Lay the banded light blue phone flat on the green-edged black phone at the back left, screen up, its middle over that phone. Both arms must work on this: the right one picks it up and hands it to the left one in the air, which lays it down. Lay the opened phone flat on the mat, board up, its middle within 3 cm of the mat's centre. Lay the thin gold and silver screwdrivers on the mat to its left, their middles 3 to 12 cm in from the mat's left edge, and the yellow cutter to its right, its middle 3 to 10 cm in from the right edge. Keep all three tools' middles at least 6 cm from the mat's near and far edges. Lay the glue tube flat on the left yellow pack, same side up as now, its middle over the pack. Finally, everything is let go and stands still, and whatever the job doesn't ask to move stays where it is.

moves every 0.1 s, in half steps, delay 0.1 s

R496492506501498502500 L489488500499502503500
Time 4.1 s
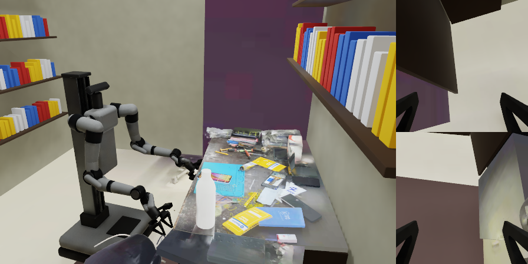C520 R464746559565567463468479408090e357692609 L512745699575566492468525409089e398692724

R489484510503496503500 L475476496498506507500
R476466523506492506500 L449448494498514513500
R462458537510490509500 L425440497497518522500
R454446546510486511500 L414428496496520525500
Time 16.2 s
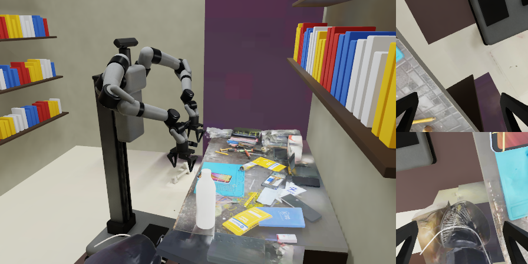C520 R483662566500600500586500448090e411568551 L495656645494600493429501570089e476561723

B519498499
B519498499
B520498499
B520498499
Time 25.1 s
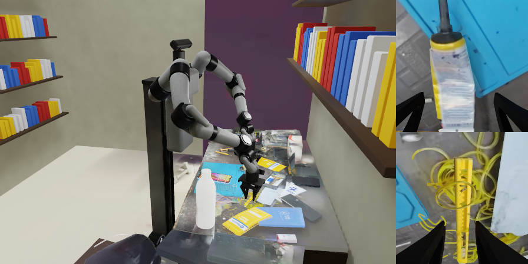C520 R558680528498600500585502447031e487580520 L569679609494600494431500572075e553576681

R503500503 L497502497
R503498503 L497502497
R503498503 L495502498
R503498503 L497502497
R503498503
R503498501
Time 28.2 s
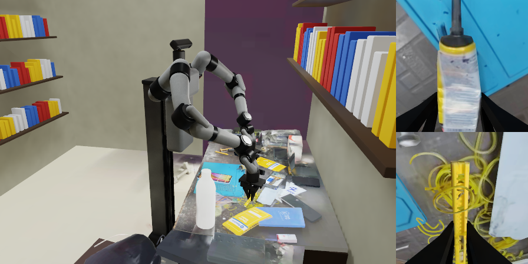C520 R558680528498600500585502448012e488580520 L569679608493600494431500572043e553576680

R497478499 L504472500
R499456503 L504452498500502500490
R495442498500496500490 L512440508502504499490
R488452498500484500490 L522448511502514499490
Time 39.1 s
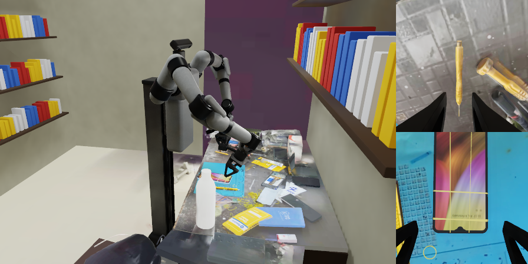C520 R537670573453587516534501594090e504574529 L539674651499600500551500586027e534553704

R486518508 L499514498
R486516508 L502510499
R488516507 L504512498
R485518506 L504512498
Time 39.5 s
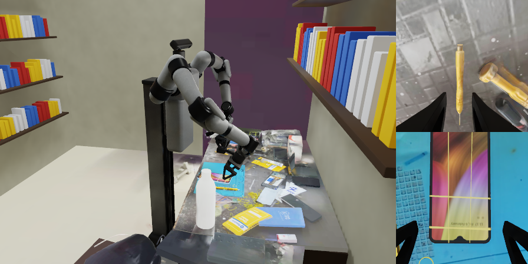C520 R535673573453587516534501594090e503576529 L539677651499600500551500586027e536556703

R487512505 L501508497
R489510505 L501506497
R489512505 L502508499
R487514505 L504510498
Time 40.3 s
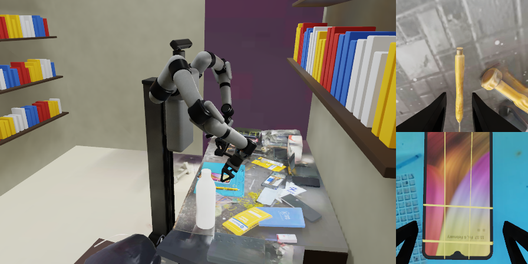C520 R533677575453587516534501594090e503579530 L539680650499600500551500586027e537558703

R494502500
R494502500
R494502500
R495502498
R496502500
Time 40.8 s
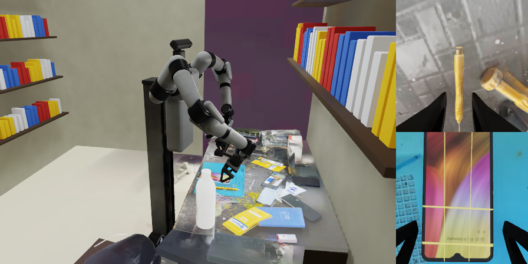C520 R532677575453587516534501594090e503579530 L539680650499600500551500586027e537559702

hold
hold
hold
hold
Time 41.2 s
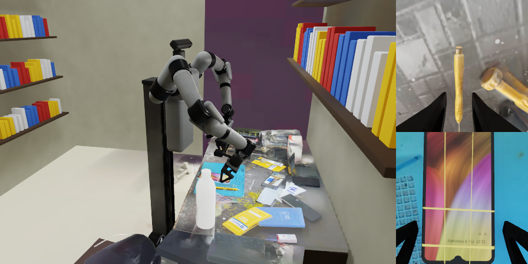C520 R532678575453587516534501594090e503579530 L539680650499600500551500586027e537559702

hold
R500498500500500500460 L500498500500500500472
R500498500500500500460 L500498500500500500472
R500496500500500500460 L500498500500500500486
R500496500502500499460 L498498501500500500495
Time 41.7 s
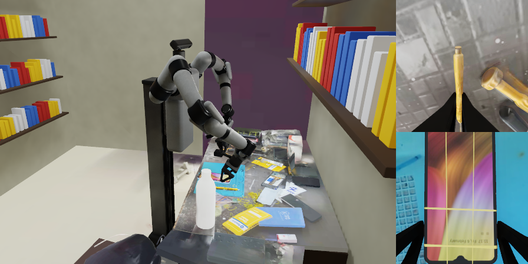C520 R532678575453587516534501594076e503579530 L539680650499600500551500586005e537559702

R501496502502500499460 L498498501500500500495
R501496502 L500498500500500500495
R501496502
R501496502
R502488504 L498488501
R502480504 L498478501
R508462499500504500490 L500458494500498500495
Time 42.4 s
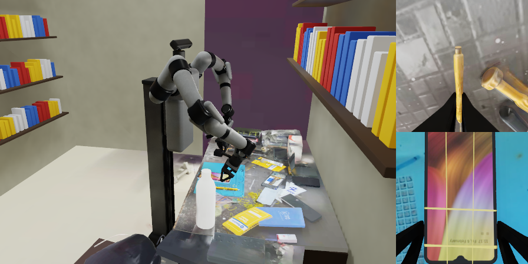C520 R532677576453587517533500594076e503578529 L539680650499600500551501586005e537558703

R517446489497506499490 L503442490
R540442482496512495490 L492450471502492499495
R553446483497518493490 L483464453502486499495
R541462485498514494490 L484478457502488499495
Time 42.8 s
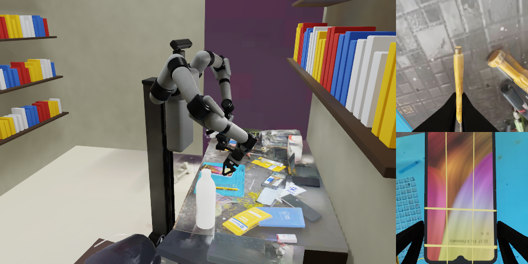C520 R536669576455587520539499592076e502573528 L539671646501600500548500588005e535554704

R549464489497514493490 L481486449501488502495
R560464488496518491490 L481492438500484500495
R570460487496522491490 L469494424499484503495
R567460485496520491490 L469494424499484503495
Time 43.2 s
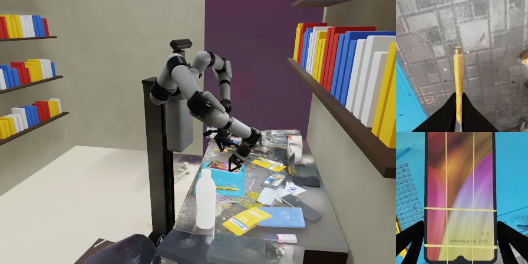C520 R545663575462589524549498587076e503570527 L535670635501600500538499593005e538558701

R559466487496518491490 L472494427499482503495
R554468489497518493490 L470494426499482503495
R546472490498514494490 L471502428501484502495
R536476492498510494490 L472506436499488503495
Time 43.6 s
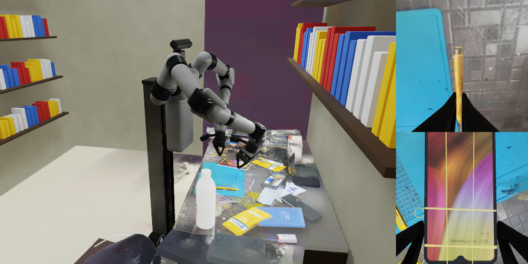C520 R555658573469592526559497580076e503567527 L532670621501600500525500597005e543568696

R525480498498506496490 L473508450500490504495
R517484500 L487506479503494501495e514514475
R513486501 L494514490e511508478
R509488501 L499518492502498499495
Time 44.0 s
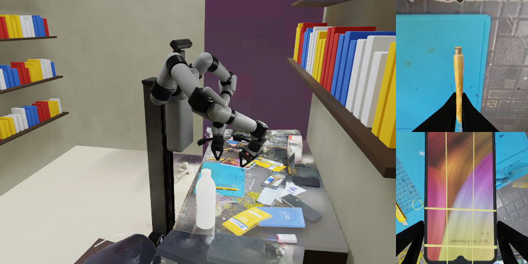C520 R558657572472592526562497578076e504566528 L528672612501600499519501598005e547576690

R508488499 L498520490
R508488499 L491516493
R508490499 L494508496
R504494498 L497506497
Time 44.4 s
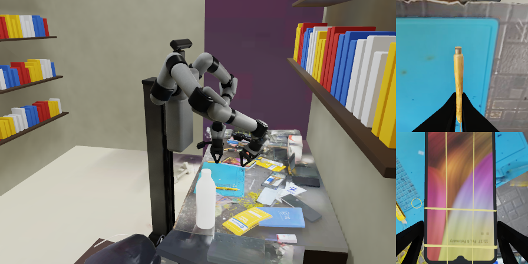C520 R559656572472592527562496578076e504566528 L527676611500600500518500598005e547579688

L499510498
L500514500
L500510500
L499506498
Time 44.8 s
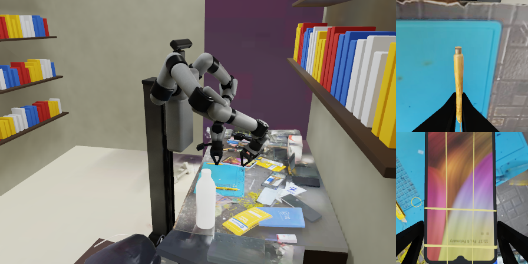C520 R559656572472592527562496578076e504566528 L527678611500600501517499598005e547581687

L498504496
hold
hold
hold
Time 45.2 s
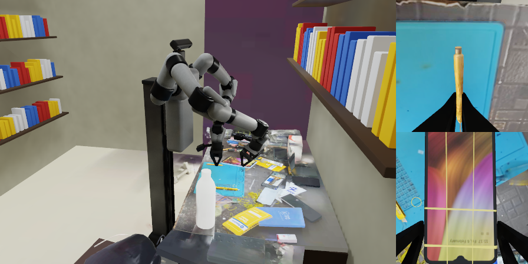C520 R559656572472592526562496578076e504566528 L527679611500600501518499598005e547582687

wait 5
L501498497498500501540
L501498497498500501540
L500498500501500502540
L499496503501500502540
L501498502500500500540
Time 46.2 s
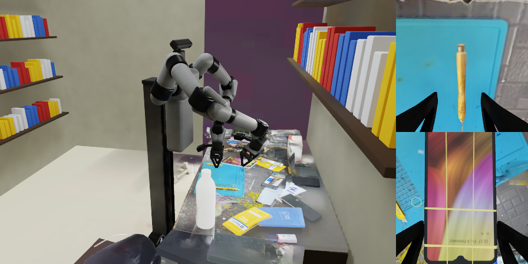C520 R559656572472592526562496578076e504566528 L527679610500600499517500599054e547582687

L499498503500500500528
L499498503501500502512
hold
hold
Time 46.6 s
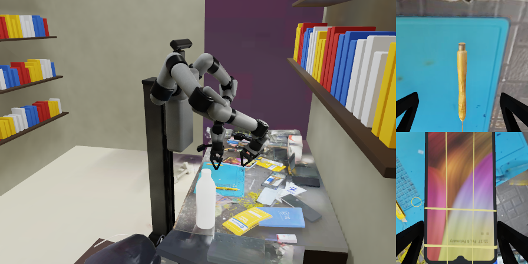C520 R559656572472592526562496578076e504566528 L527679610500600499517500599089e547582687

hold
hold
L500486500
L500476500
L502454499
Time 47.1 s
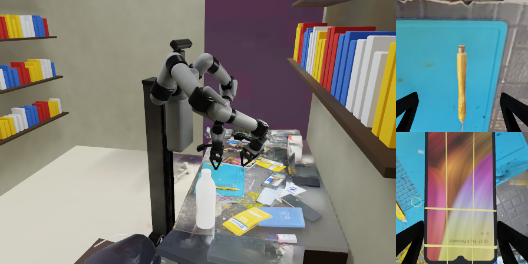C520 R559656572472592526562496578076e504566528 L527679610499600499517501599089e547581687

L504436500501502497500
L509440496501510491500
L512454493501516487500
L519462492501524480500
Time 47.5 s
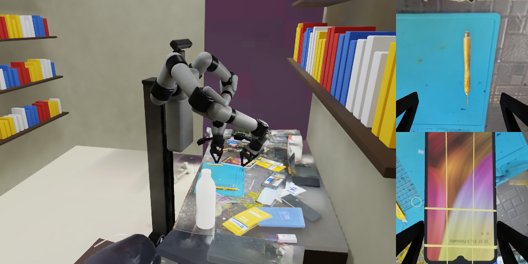C520 R559656572472592526562496578076e504566528 L528669609502600498520501598089e548575688

L528458489497530477500
L541444490495532476500e509432494
L549430493495532476500e503416501
L547430466492530475500
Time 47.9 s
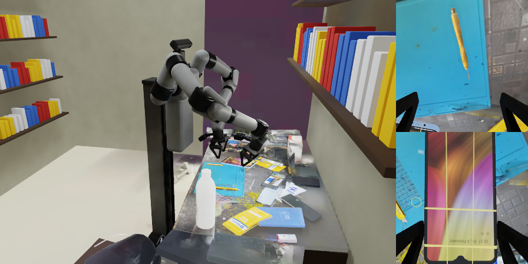C520 R559656572472592526562496578076e504566528 L533660608515599495540498592089e549568687

L536438446490528476500
L516456438493522483500
L504470442495516489500
L499482455497512493500e519492458
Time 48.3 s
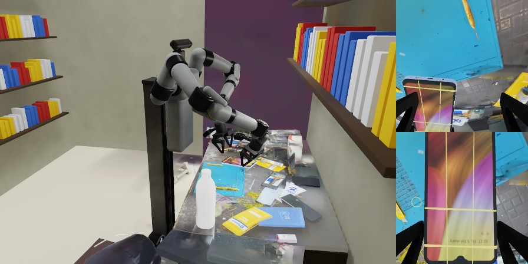C520 R559656572472592526562496578076e504566528 L538651598526596487554497584089e551561683

L504486466499510492500e514484464
L508486471497506493500
L502490478498504496500
L504492483498502496500
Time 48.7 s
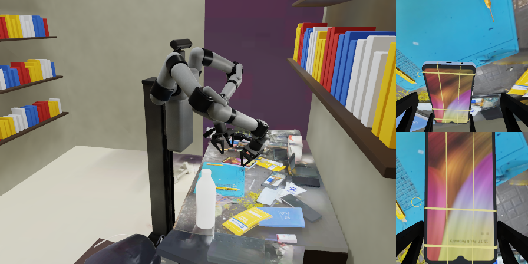C520 R559656572472592526562496578076e504566528 L538648592528594483560496580089e554561677

L502492484
L505490485498502496500
L505490485498504496500e505484481
L505492485500504496500e506482478
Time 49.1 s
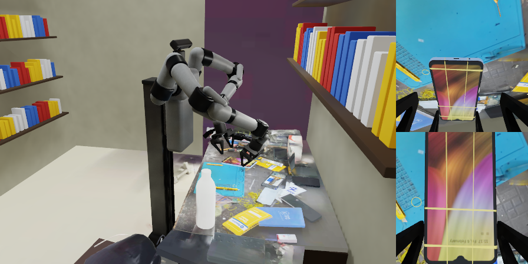C520 R559656572472592526562496578076e504566528 L538648589529594482561496579089e555561675

L505490487
L498496496
L502496499
L502496499
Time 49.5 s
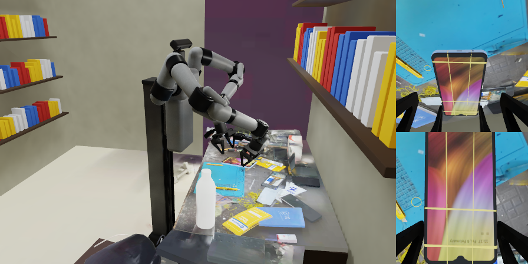C520 R559656572472592526562496578076e504566528 L539647587530593481563496578089e556559673

L502496499
L502496499
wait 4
L504504498
L506512498499498498500
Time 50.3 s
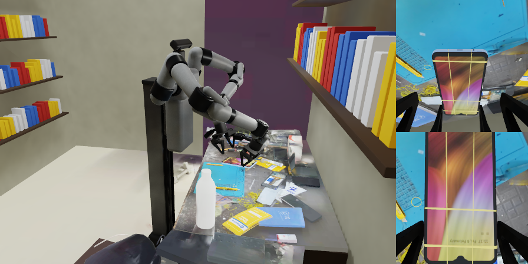C520 R559656572472592526562496578075e504566528 L539647586531593481562496578089e556560672

L510528494
L510538492498498501500
L505530491
L501524491
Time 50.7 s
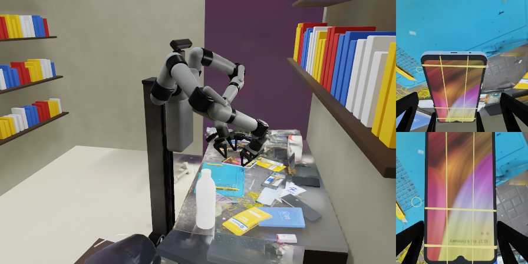C520 R559656572472592526562496578075e504566528 L542652586532593482560494580089e556562671

L501520491
L503522492499498503500
L499516492
L498512494
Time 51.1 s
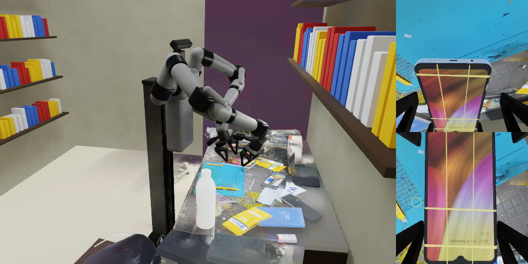C520 R559656572472592526562496578075e504566528 L543656585532593483560494580089e557565669

L498510494
L501512493
L500512494
L498508494
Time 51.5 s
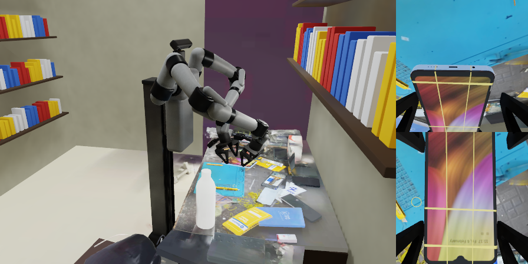C520 R559656572472592526562496578075e504566528 L544659585532593483559494580089e557567668

L498506494
L498502494
L496500495
L496500495
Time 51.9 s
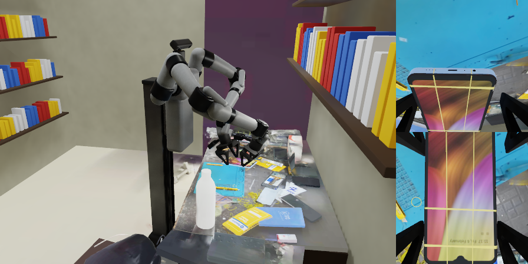C520 R559656572472592526562496578075e504566528 L544660585532593483559494580089e557568668

L496500495
L496500495
L497498497
hold
hold
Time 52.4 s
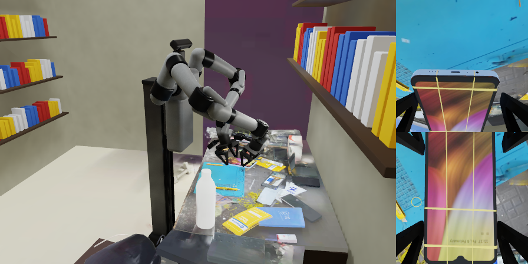C520 R559656572472592526562496578075e504566528 L544660585531593483560495580089e557568668

L500498500500500500460
L500498500500500500460
L501498502500500500460
L501498502500500500460
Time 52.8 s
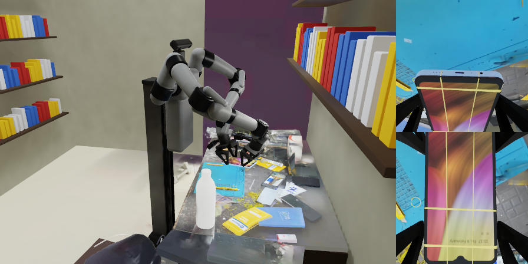C520 R560656572472592527562496578075e504566528 L543660584531593482560496580076e557568668

L501498502500500500460
hold
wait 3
R500498500500500500516
R500498500500500500516
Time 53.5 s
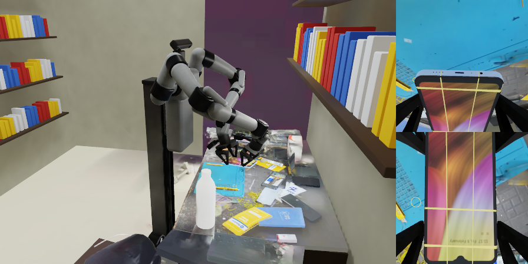C520 R560656572472592527562496578076e504566528 L543660584531593482560496580076e557568668

R500498500500500500514
hold
hold
hold
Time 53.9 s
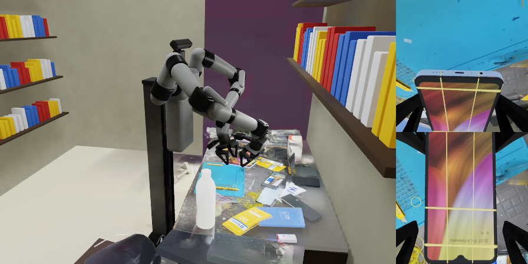C520 R560656572472592527562496578089e504566528 L543660584531593482560496580076e557568668

hold
R503488497
R505478496
R515456490500504500500
R521444483501506497500
R527458481498516496500 L507496506500494500490
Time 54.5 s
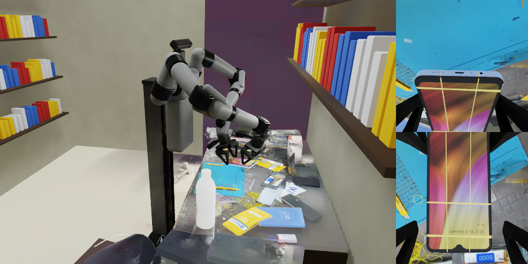C520 R562651571472592527563496577089e504564528 L543660584531593482560496580076e557568668

R526480483497526499500 L513496512500490500490
R525502492498536501500 L527496524499476503490
R524512495497540499500 L534494531496466506490
R524514495497540499500 L544492538496460506490
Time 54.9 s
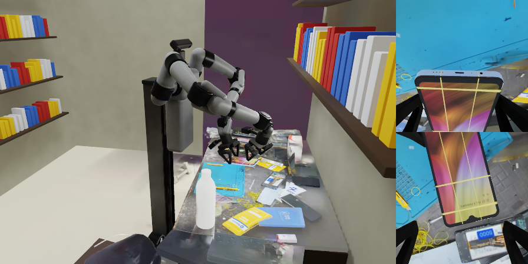C520 R568647568480593530577496563089e503561527 L547660587532593484552497586076e556568671

R520516496498540501500 L547494541496460506490
R522518495498542501500 L544492540494460507490
R522518495498540501500 L544492538494458507490
R520520496496540502500 L544492538494458507490
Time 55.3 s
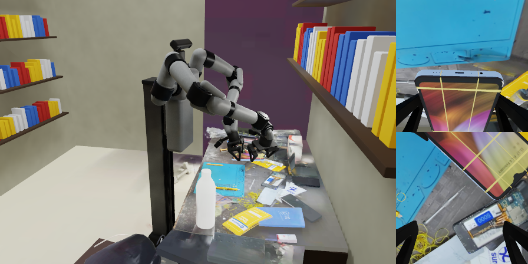C520 R575649567490594532592497538089e502561526 L557660595532594490526502597076e554566679

R519520499496540502500 L544492538493460505490
R519520503499538503500 L544494538493460503490
R521520504499538503500 L542494539493460503490
R524520505498540501500 L541492537493460503490
